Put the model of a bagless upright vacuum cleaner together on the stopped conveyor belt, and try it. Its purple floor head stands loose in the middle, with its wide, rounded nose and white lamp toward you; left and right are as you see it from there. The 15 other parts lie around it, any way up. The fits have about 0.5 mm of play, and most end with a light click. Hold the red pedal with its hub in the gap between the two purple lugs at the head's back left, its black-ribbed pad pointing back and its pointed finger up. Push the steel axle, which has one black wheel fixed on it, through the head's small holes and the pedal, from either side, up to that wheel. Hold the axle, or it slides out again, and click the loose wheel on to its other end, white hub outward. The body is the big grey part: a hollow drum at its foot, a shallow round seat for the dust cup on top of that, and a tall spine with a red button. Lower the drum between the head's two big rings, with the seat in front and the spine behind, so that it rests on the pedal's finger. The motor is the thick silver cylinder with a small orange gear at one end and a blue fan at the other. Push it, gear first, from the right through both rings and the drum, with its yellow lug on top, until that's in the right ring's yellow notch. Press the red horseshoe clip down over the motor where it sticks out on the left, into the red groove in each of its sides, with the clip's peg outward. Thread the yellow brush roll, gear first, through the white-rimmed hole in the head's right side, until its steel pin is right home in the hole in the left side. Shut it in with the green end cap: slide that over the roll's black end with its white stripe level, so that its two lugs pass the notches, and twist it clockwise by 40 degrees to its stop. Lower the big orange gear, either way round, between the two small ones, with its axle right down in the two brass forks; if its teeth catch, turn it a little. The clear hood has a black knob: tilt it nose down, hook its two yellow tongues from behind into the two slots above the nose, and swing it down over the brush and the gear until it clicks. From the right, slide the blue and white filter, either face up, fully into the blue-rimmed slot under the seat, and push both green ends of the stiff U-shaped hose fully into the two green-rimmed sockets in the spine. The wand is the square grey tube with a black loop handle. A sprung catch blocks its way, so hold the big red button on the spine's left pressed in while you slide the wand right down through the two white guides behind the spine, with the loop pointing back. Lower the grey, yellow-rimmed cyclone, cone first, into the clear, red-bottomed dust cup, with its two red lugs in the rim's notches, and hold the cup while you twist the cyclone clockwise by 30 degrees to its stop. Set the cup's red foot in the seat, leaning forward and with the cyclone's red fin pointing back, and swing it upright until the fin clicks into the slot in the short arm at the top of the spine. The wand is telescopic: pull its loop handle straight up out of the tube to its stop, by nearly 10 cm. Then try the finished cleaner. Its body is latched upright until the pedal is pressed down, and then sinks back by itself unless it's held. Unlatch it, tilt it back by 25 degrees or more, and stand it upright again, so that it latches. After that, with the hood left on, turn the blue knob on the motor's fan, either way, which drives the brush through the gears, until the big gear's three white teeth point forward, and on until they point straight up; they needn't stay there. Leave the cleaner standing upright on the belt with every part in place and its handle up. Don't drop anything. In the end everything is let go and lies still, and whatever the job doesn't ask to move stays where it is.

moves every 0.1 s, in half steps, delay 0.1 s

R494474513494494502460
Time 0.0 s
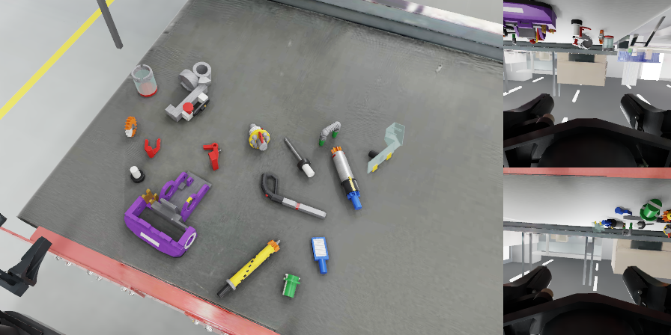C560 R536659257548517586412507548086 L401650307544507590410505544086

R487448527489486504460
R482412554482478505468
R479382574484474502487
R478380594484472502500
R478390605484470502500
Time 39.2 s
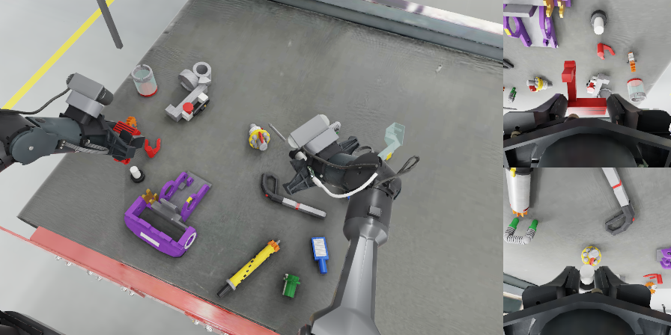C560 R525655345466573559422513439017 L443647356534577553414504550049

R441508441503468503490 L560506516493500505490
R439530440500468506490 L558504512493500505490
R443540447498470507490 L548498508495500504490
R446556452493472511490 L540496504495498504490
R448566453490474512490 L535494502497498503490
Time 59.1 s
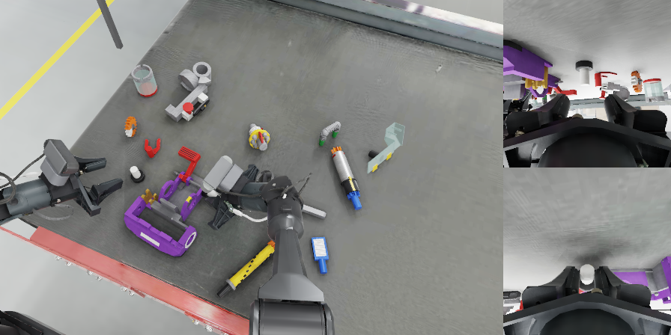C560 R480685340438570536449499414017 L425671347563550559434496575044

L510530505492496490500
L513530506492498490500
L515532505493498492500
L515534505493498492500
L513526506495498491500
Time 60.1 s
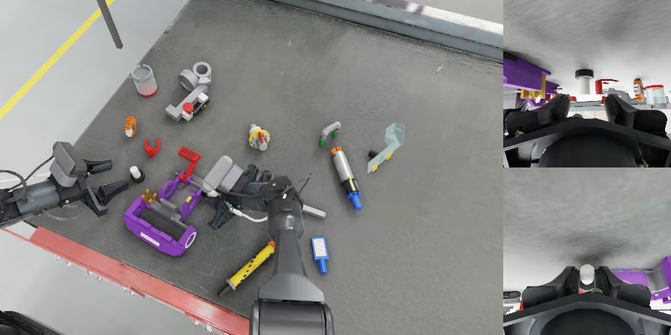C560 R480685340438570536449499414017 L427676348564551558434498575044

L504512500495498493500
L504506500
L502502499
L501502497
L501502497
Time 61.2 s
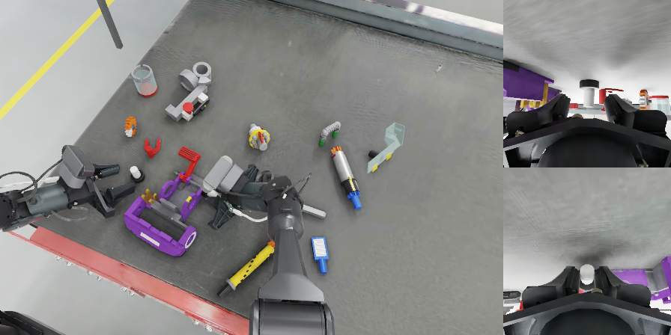C560 R480685340438570536449499414017 L430681349565551557433503574044

L513498517
L513498517
L513498517
L511498517
L508494514
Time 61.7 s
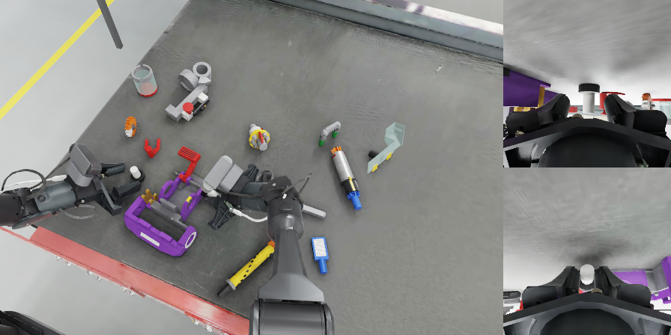C560 R480685340438570536449499414017 L432683351564551557433503574044

L506490511
L505488509
L505488509
L504488509
L503488507
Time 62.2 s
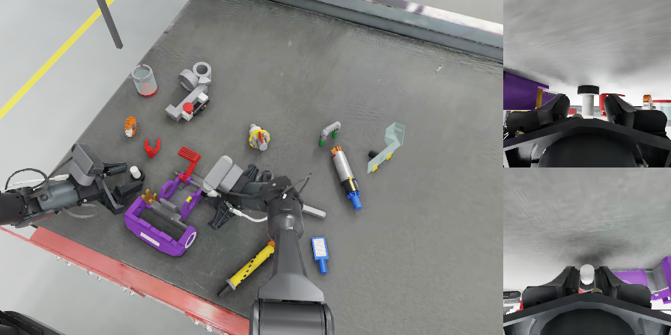C560 R480685340438570536449499414017 L432683352564551557432503574044

L502490506
L503492503
L501494502
L501496502
hold
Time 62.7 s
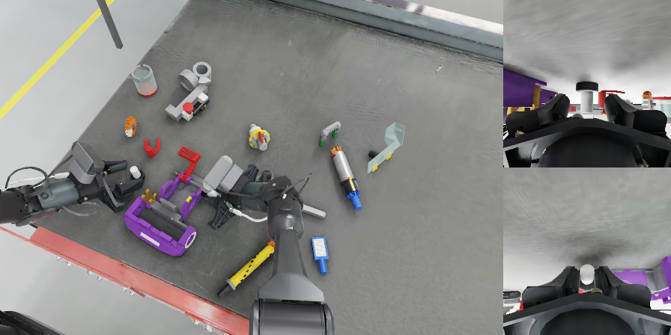C560 R480685340438570536449499414017 L433682353564550557433502574044

hold
L500498500500500500460
L500498500500500500460
L500498500500500500471
L500498500500500500485
L499498498500500500485
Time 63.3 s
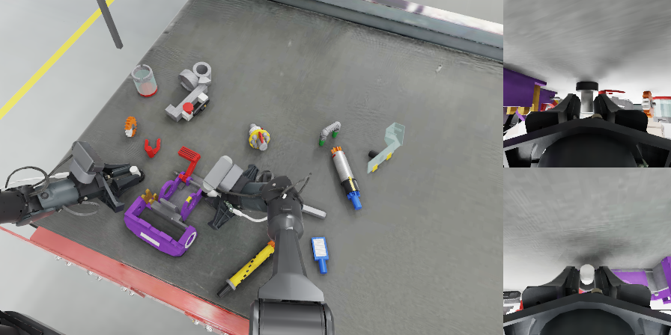C560 R480685340438570536449499414017 L433682353565550557433502574016

L500498500500500500485
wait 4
L500484500
L499468498
L494442507502494499490
L489426515504488499490
L475412531509478495490
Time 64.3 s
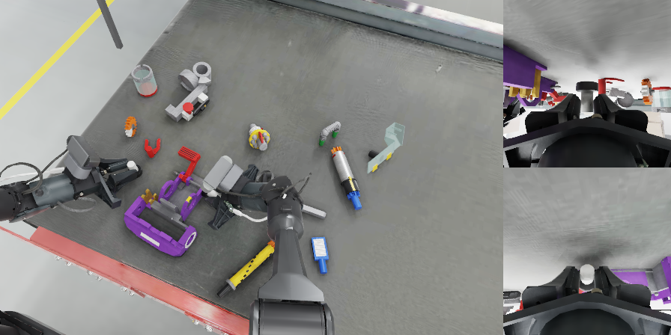C560 R480685340438570536449499414017 L432673354564548560431500573016

L466406541509468490490
L455404545508460486490
L448404548504456483490
L445410542500454478490
L444414538498454477490
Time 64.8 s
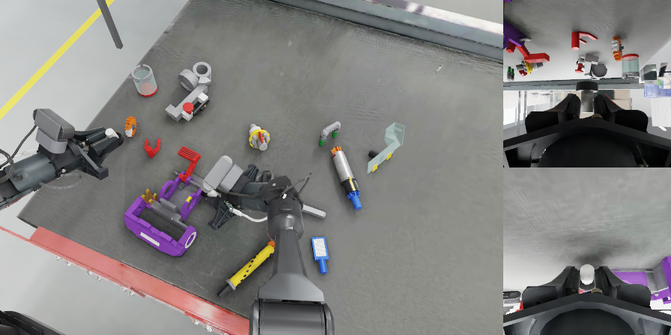C560 R480685340438570536449499414017 L426654361553539576418501557016

L446424531492456473490
L448430526489458472490
L454442520487462471490
L459452516484464470490
L466464513480468469490
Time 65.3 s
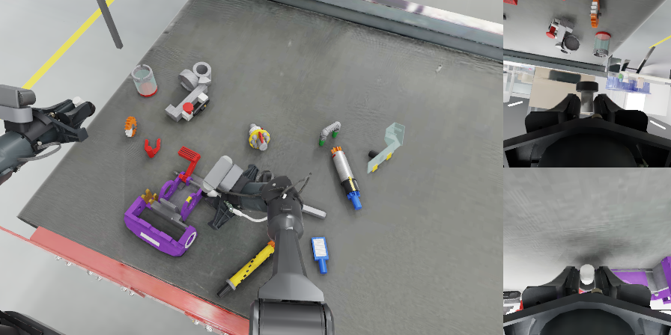C560 R480685340438570536449499414017 L414637368533534588406521527016

L472472511477470468490
L479484508473472469490
L485494506472476470490
L495506504470480471490
L501514504468482472490
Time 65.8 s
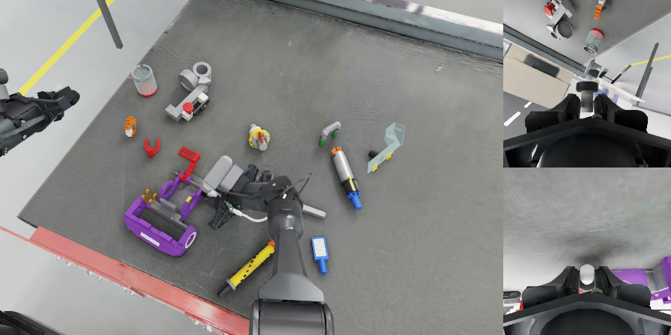C560 R480685340438570536449499414017 L410632369524541588410544504016

L510526505465486475490
L517536506463488476490
L524548506458488475490
L529552504458490475490
L533558502457492478490
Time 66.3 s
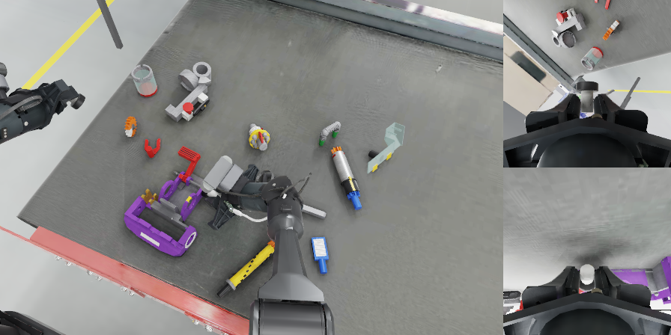C560 R480685340438570536449499414017 L413636369524557578423560480016

L537560501455494478490
L542564499455494478490
L545566496454496479490
L548570490452498480490
L549572488452498480490
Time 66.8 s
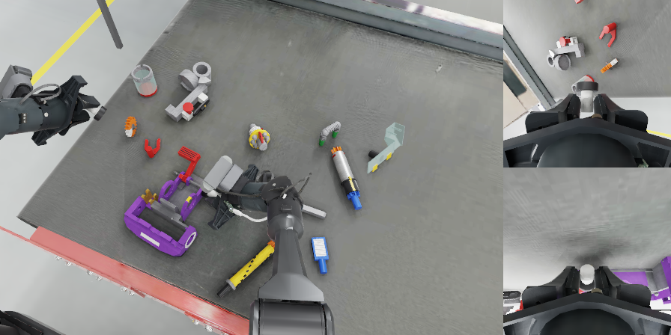C560 R480685340438570536449499414017 L420645369531571563434564460016

L547568484455500483490
L547564482456500485490
L540556481461502487490
L535548480464502490490
L532544477469502491490
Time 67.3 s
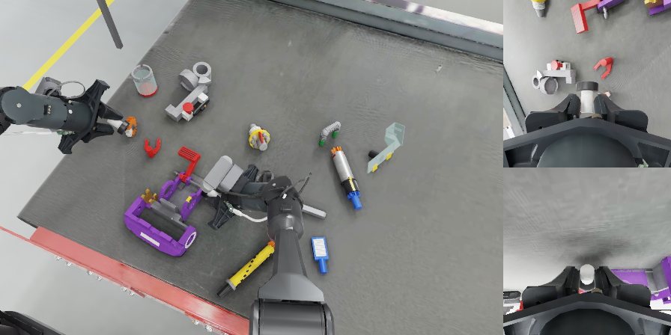C560 R480685340438570536449499414017 L428655368539581544443559443016

L531542475469502491490
L531542473469502491490
L531540473469504491490
L530538472469504492490
L527534470471504492490
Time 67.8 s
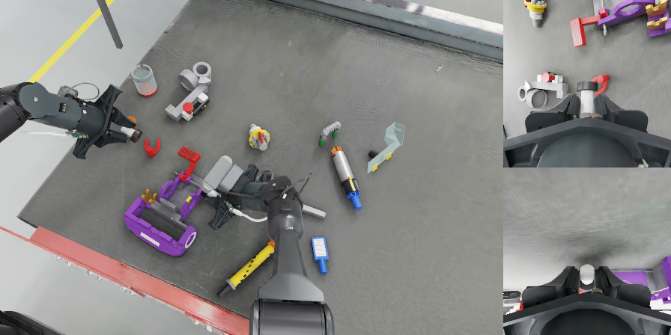C560 R480685340438570536449499414017 L434662368544584533447554434016

L527534469471504492490
L527532469471504492490
L526532467469506492490
L525530465469506492490
L524530463469506492490
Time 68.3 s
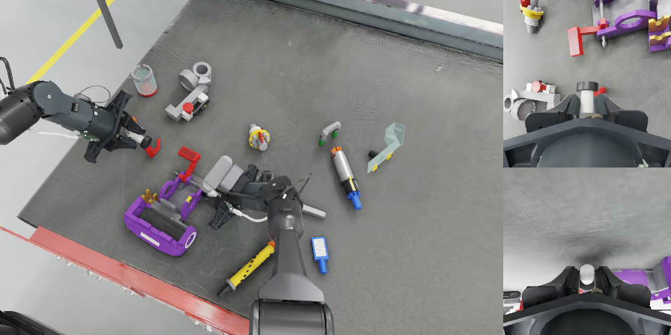C560 R480685340438570536449499414017 L438668367548585522449547428016

L524530463469506492490
L526528462469506492490
L526528460469506492490
L525528458469506492490
L526528456469506492490
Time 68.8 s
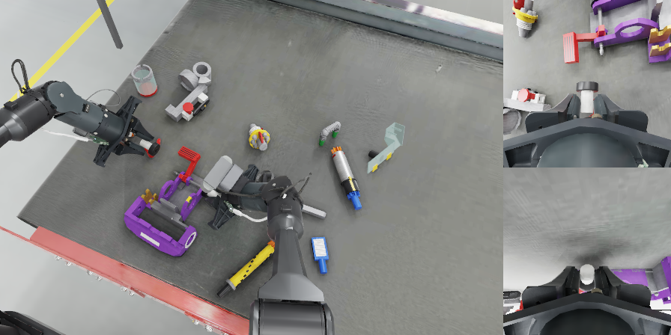C560 R480685340438570536449499414017 L441673366551585514451541423016

L520518458474506493490
L519514459474506493490
L517512459476508494490
L517512459474508495490
L516512458476508494490
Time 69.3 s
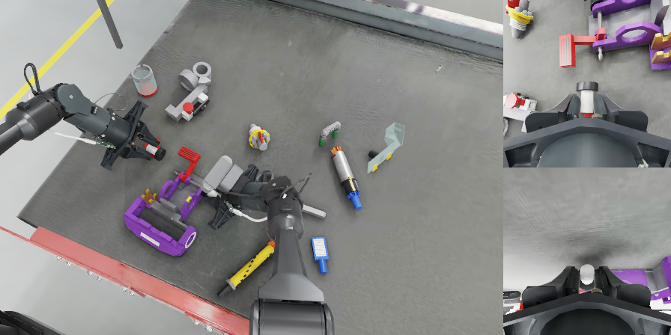C560 R480685340438570536449499414017 L444677366553585508452537420016

L513516456474506495490
L513520455473506495490
L513524455473508495490
L509522456475508497490
L505522457476508498490
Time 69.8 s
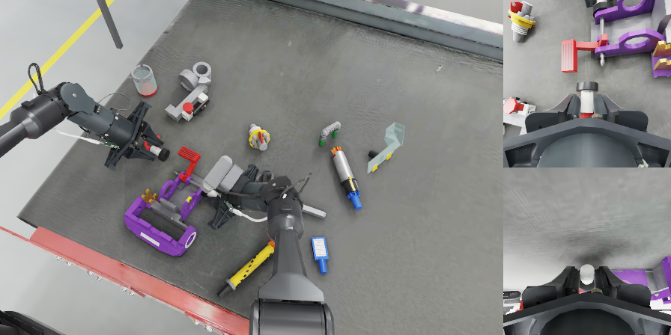C560 R480685340438570536449499414017 L445679365555584505453535419016

L505506457480508497490
L506496459481508496490
L504494460484506497490
L504494460484506497490
L505494464486506497490
